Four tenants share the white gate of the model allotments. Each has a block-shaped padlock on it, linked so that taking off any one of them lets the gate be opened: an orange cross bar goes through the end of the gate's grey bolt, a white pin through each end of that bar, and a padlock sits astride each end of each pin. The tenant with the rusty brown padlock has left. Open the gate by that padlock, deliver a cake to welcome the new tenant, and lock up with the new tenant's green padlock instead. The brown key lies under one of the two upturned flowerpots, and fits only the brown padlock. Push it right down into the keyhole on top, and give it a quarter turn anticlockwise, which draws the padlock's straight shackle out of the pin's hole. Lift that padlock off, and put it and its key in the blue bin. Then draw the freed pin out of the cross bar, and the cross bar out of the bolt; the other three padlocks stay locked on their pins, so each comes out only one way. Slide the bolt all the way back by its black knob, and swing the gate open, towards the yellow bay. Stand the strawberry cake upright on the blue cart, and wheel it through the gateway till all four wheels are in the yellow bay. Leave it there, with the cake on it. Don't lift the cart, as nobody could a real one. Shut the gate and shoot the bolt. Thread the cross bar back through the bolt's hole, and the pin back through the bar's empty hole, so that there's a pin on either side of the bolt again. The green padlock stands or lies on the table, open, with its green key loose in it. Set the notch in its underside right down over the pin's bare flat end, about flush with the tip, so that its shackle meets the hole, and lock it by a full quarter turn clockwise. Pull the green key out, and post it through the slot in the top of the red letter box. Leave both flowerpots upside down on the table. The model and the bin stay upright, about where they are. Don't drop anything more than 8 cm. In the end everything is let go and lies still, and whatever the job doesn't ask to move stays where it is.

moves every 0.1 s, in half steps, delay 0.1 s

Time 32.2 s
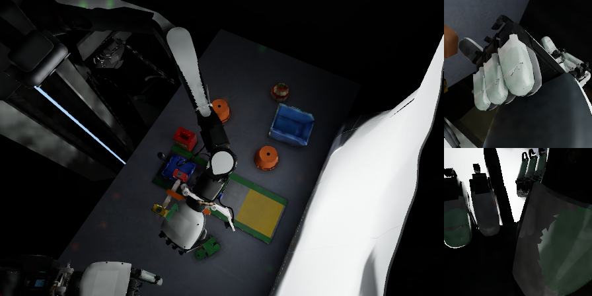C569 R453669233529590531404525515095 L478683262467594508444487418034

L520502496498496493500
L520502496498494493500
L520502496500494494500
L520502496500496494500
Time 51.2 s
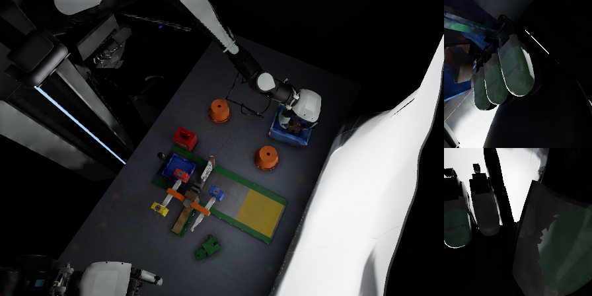C569 R453669233529590531404525515095 L566702349496591460599498487039

L515490517504496493490
L515490517504496493490
L515490517506498494490
L515490517506496494490
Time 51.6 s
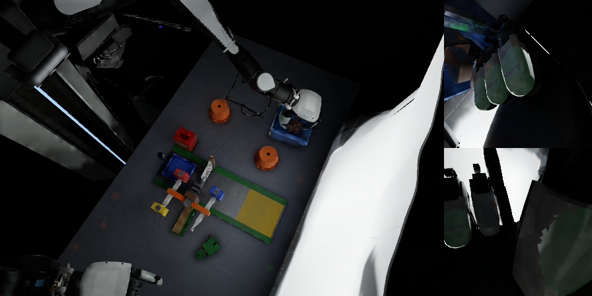C569 R453669233529590531404525515095 L566702349497591459599498487039

L515490519506496494490
L515490517506498495490
L515490517506496494490
L515490517504496493490
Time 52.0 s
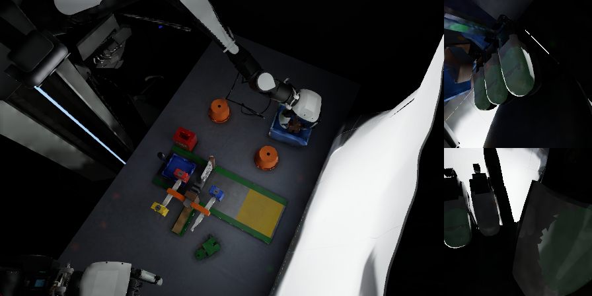C569 R453669233529590531404525515095 L566702349496592460599498486038

L515490517506496494490
L515490517506498494490
L514490515504496495490
L514490517506496494490
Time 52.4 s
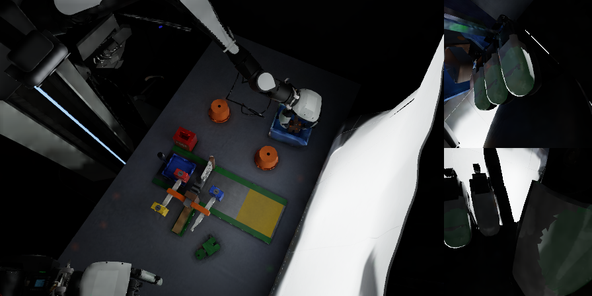C569 R453669233529590531404525515095 L566702349496591460599498487039

L515490517506496494490
L515490517506496494490
L514490515504498493490
L514490515504498495490
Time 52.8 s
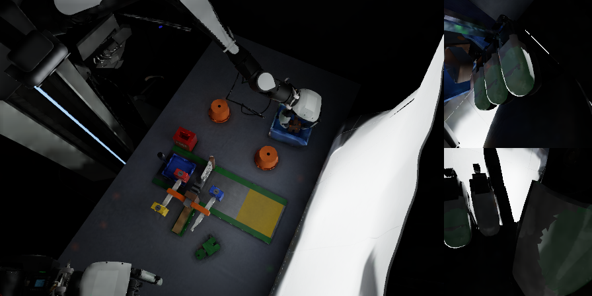C569 R453669233529590531404525515095 L566702349497591460599498487038

L515490517506498494490
L515490517506496494490
L515490519506496494490
L515490517506496494490
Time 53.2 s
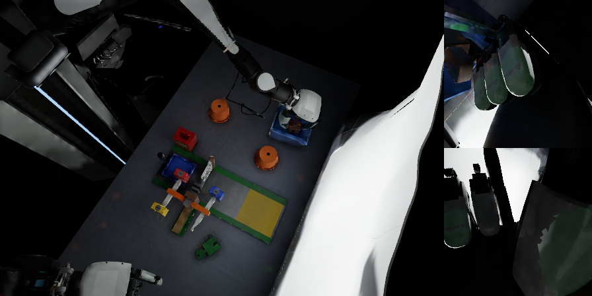C569 R453669233529590531404525515095 L566702349496591460599498486038

L515490517506496494490
L515490517504496493490
L516490516504496493490
L515490519506496494490
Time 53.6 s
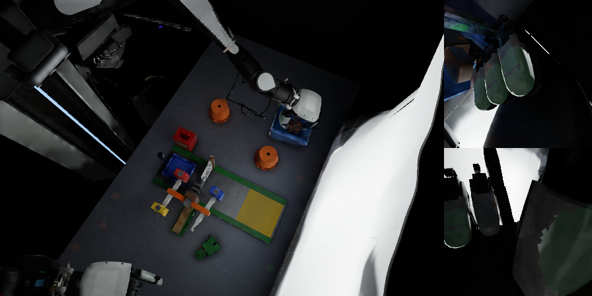C569 R453669233529590531404525515095 L566702349496591459599498487038

L515490517506496494490
L515490517506496494490
L515490517506498494490
L514490517506498495490
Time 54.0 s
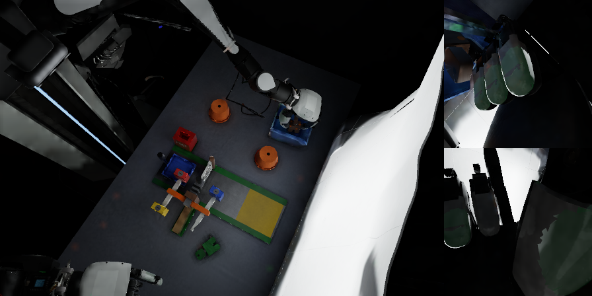C569 R453669233529590531404525515095 L566702349497592460599498487038

L514490517506496495490
L516490516504496493490
L516488516504496493490
L515490517506496494490
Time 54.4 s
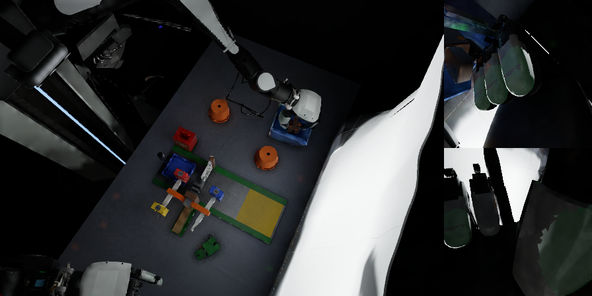C569 R453669233529590531404525515095 L566702349496591459599498487038

L515490517506496494490
L515490517504496493490
L515490517504496493490
L515490519506498494490
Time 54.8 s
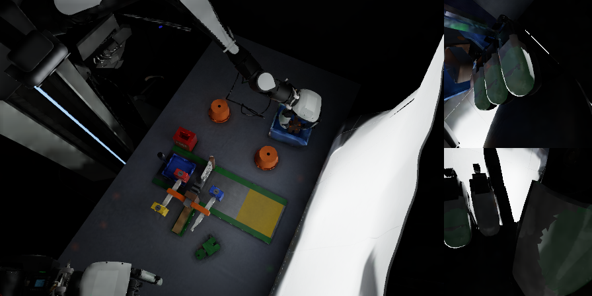C569 R453669233529590531404525515095 L566702349496591459599498487038

L517490520506498494490
L517490520506496494490
R500500500500500500460 L515490519506496494517
R500500500500500500460 L515490517506496494517
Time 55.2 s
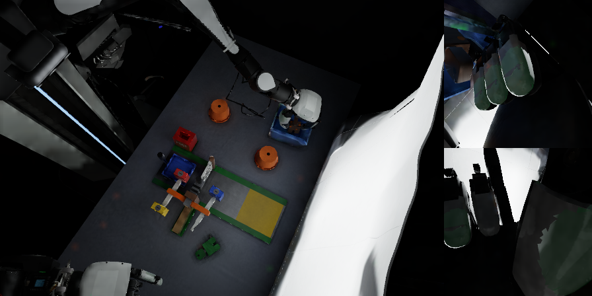C569 R453669233529590531404525515095 L566702349496591459599498486038

R500500500500500500460 L515490517506496494513
R500500500500500500471 L515490517506496494508
R500500500500500500484 L514492517506498494506
R500500500500500500494 L514492517504496493505
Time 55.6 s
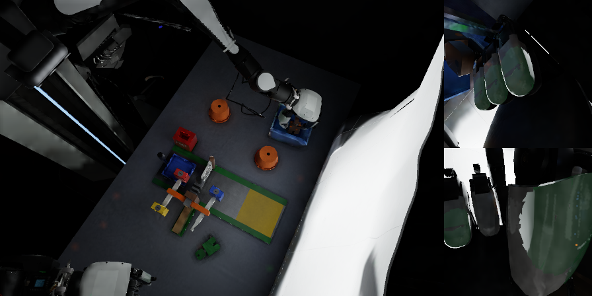C569 R453669233529590531404525515044 L566702349497591460599498487044

L514492517506496494505
L515490517506498494505
L514490517506498495505
R514502517501490503500 L515462519506496494500
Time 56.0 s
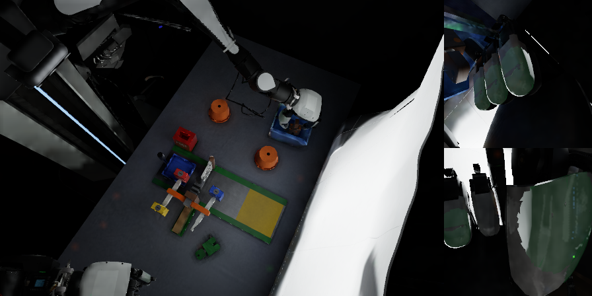C569 R453669233529590531404525515042 L566702349497591460599498487045

R529504534502478507500 L513432519504496493500
R537506541500476506500 L507418517502504492500
R540506538499480504500 L503420522502512492500
R540506540501480503500 L490438524507530492500
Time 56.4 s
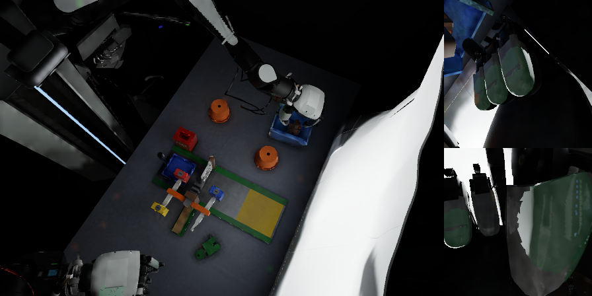C569 R457670239521591535402522502042 L565692348495592462598497481045

R540506540502478501500 L479456521511546493500
R541506542500476500500 L471468520515554492500
R543504543499476502500 L469472518517556493500
R530502531500484500500 L491478522515532492500
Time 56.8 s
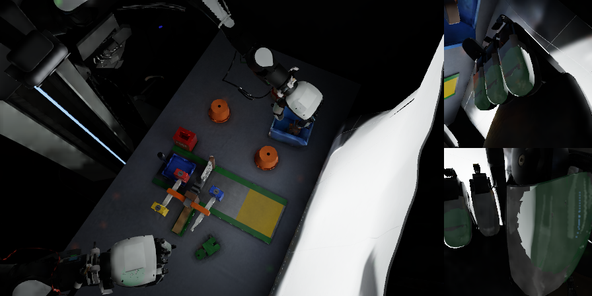C569 R463671246514591538403520489042 L558687346485593467588497453045

R517500512501494498500 L510484522506506494500
L518490523504496493500
L519492521504496493500
L518494516504496493500
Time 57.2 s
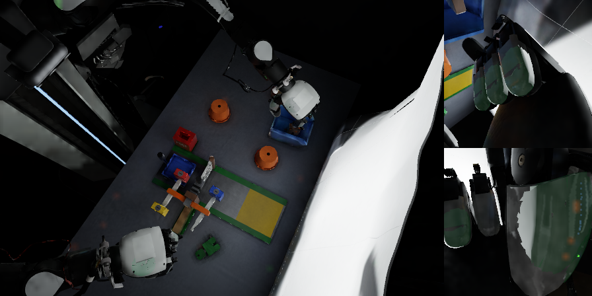C569 R467671250511591540404520482042 L554685347481594473580499440045

L518494516504496493500
L516494516504496493500
L517494514504496493500
L518494516504496493500
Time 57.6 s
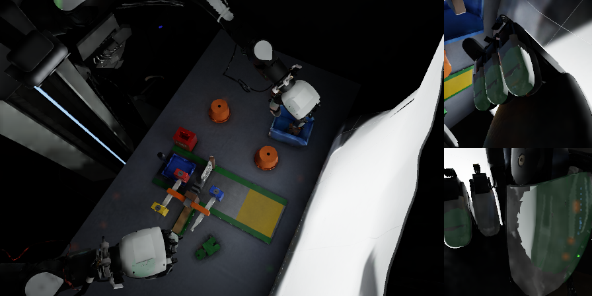C569 R467671250511591540404520482042 L554685347481594473580499440045

L517494514504496493500
L517494514504496493500
L516494516504496493500
L517494514504496493500
L517494514504496493500
L516494516504496493500
L517494514504496493500
L517494514504496495500
R518502523499486502500 L501490511507518492500
R536504545499474504500 L485486508512538489500
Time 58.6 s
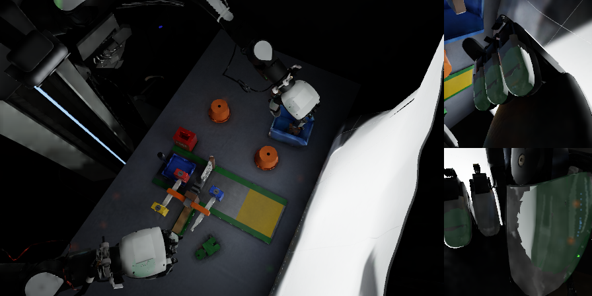C569 R467671250510591540404519481042 L554685347481595476578499437045

R562504574501460504500 L472482502507548492500
R573508593501450509500 L466480502506556489500
R581508601498444512500 L465480504506558487500
R586508605495442515500 L465482506504558487500
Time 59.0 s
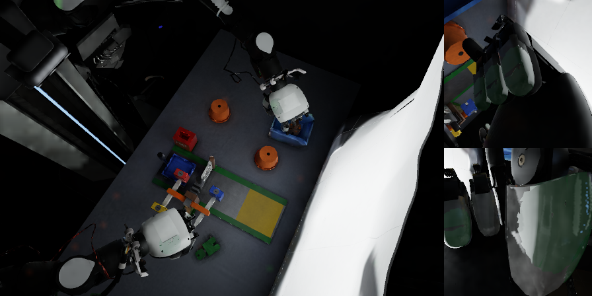C569 R477673262494592539411513457042 L546682344478597487548499412045

R586508607493444515500 L467482506505560485500
R581508608492446512500 L467484504505560485500
R568510595493454510500 L472484504504560482500
R558512581495462509500 L468484500501560484500
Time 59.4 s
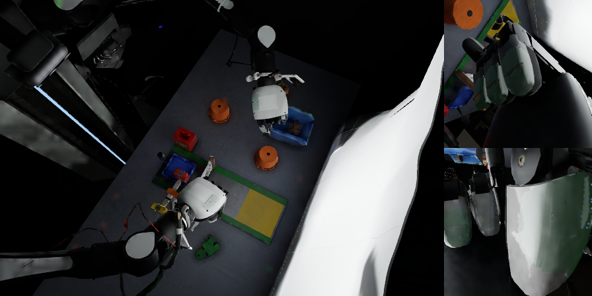C569 R491675278473592528430502428042 L535679342482598497504498400045

R537526554496476505500 L468486496499560485500
R522538530497488503500 L466488494499560485500
R507530511 L471490491500552487500
R501514503 L476492490500546487500
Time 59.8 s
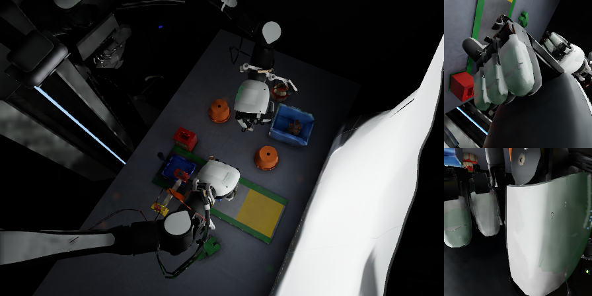C569 R497679287467592521442498419042 L526676342489599501461497408045

L494496494499524489500
L509502497500506494500
L518504502500498494500
L518504504502496492500
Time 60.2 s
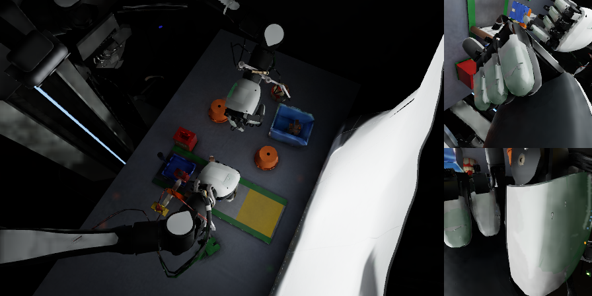C569 R497681287466592520442497419042 L522675340492600502446497416045

L518502504502496494500
L518502504502496494500
L518502504500496494500
L518502504501496492500
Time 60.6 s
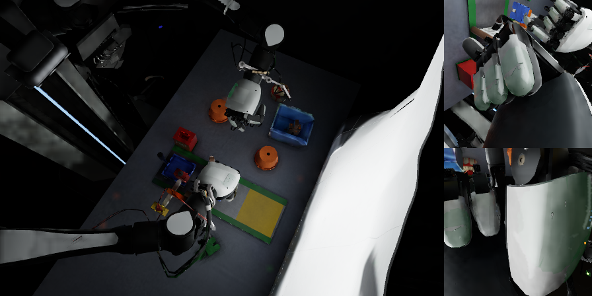C569 R497681287466592520442497419042 L522675340492600502446497416045

L518504504502494492500
L517504505502494494500
L517502505502496494500
L519502506502496494500
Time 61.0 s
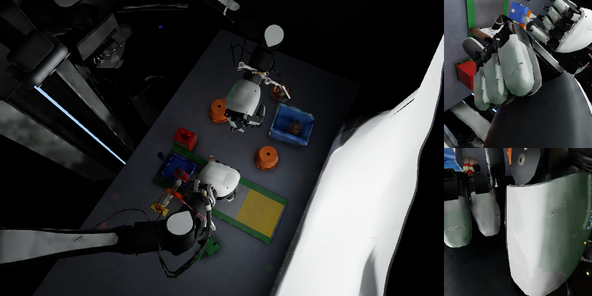C569 R497681287466592520442497419042 L522675340492600501446497416045

L520502504502496492500
L520504504502496492500
L518502504500496494500
L517502505500496494500
